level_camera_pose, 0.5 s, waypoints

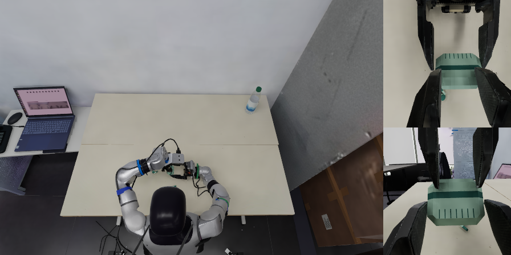R -75 1053 386, -99 -16 -2, -2 1 100, 53. L -83 1023 389, 23 97 -2, 2 -2 -100, 31. Camera 1150, 2 85 52, 100 -2 0
R481763347401484498498501600053 L479756347523597498502498400031

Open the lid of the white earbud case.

R481763347401484499498501600012 L477756347523597498502498400030
